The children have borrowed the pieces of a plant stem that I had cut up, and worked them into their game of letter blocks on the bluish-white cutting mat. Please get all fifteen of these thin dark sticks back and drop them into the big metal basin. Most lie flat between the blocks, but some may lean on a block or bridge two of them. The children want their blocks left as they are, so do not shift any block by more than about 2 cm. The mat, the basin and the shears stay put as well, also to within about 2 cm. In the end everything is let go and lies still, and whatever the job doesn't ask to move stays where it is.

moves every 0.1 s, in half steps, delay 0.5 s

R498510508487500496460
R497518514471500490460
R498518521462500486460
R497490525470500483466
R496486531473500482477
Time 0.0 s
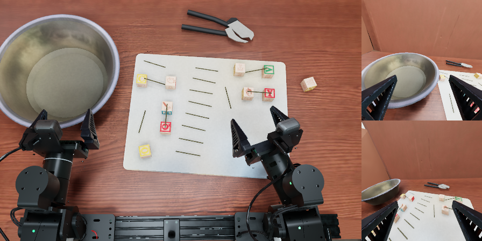C572 R542666311464506593592516535100 L438666313503509600600491498101

R495494533473500482493
R498498537471500481500
R496498540471500481500
R496496545471500481500
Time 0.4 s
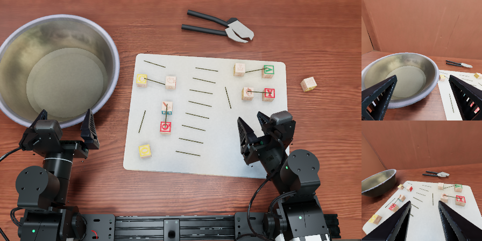C572 R542675313465529589593519531042 L438666313503509600600491498101

R495498547473498482500
R494498548473498482500
R494502548473498482500
R491500554473498482500
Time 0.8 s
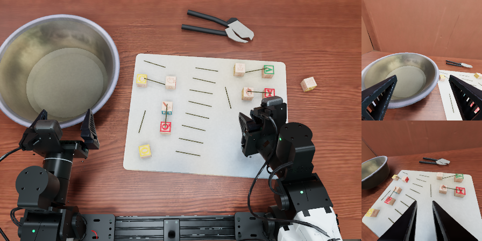C572 R541681316468553579595518527027 L438666313503509600600491498101

R492504556471498481500
R492506556469498481500
R491508558469498481500
R491510560471498481500
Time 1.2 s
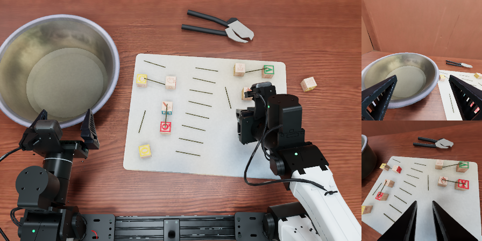C572 R541687321474574561596515523027 L438666313503509600600491498101

R491512560470498483500
R492502547484498488500
R491500547487498489500
R490500542486498488500
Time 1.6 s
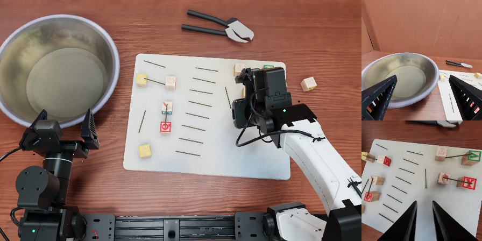C572 R541693326482590540597511520027 L438666313503509600600491498101

R489504546483498489500
R490500538493498492500
R491498536496498494500
R491496531495498493500
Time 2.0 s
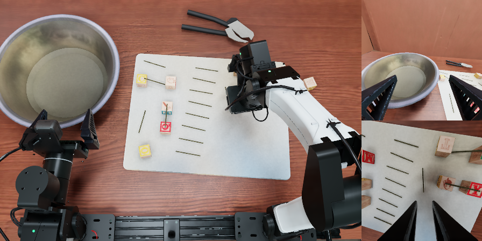C572 R540698331489597520598507518027 L438666313503509600600491498101

R490500533492498494500
R491502531492498494500
R490502533494498495500
R490500533495498493500
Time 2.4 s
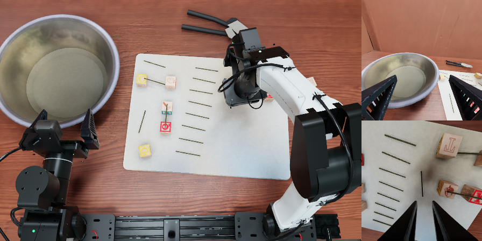C572 R540701334494599509598504517027 L438666313503509600600491498101

R490498529
R491494522
R493490519
R493490519
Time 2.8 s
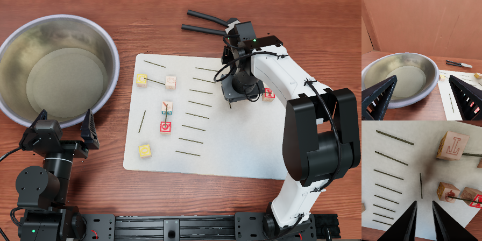C572 R540702336497600500598503517027 L438666313503509600600491498101

R493490519
R491490518
R493492514
R496498507
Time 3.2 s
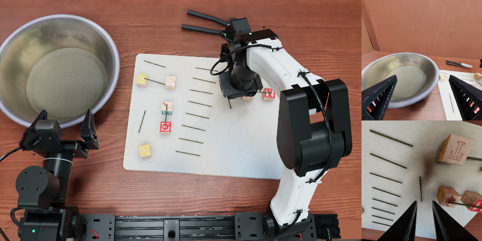C572 R540704338499600496598501518027 L438666313503509600600491498101

hold
hold
hold
hold
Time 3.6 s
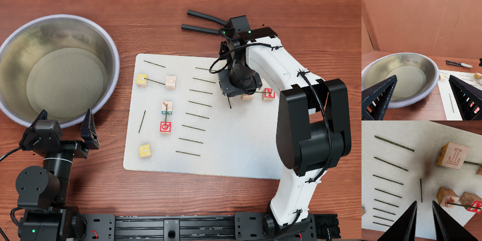C572 R539702339500600498598501518027 L438666313503509600600491498101

hold
R493514501
R487528500
R488528497
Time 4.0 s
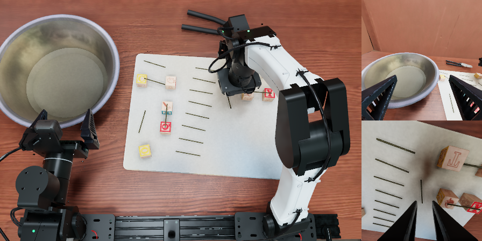C572 R539703340500600498598500518027 L438666313503509600600491498101

R495532493
R503534490
R504538487
R506536478494500499500
R506532478494500499500
R506528478494500499500
R505530480494500499500
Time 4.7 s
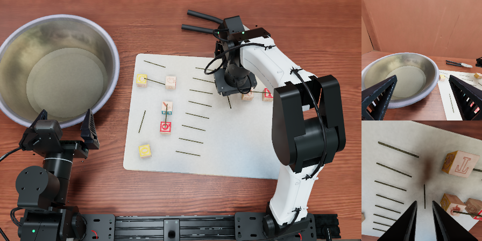C572 R537705341500600500598500519027 L438666313503509600600491498101

R505530480494500499500
R506532478494500499500
R506530478494500499500
R506526478494500499500
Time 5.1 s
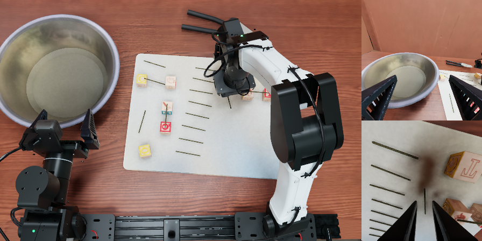C572 R536708342500600501598500518027 L438666313503509600600491498101

R506522478494500499500
R506518478494500499500
R505518480494500499500
R505518480494500499500
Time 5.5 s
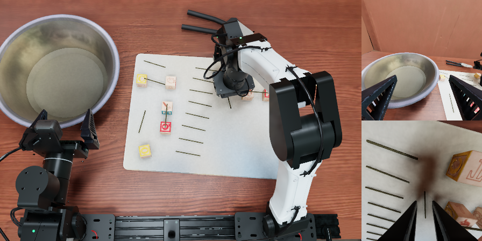C572 R536710342500600501598500518027 L438666313503509600600491498101

R505516480494500499500
R505514485
R505512485
R505512485
R505512485
